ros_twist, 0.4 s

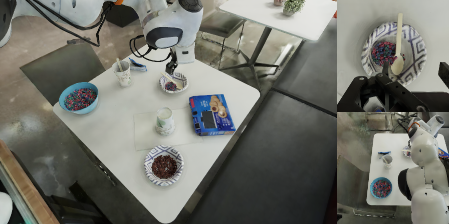R 802 -36 134, 21 28 -94, 97 3 23, 75. Camera 313 -405 650, 43 37 -82, 64 -77 -1

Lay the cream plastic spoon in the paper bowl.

twist: {linear: {x: -0.029, y: -0.020, z: 0.053}, angular: {x: 0.00, y: 0.00, z: 0.00}}
gripper: {position: 0.088}
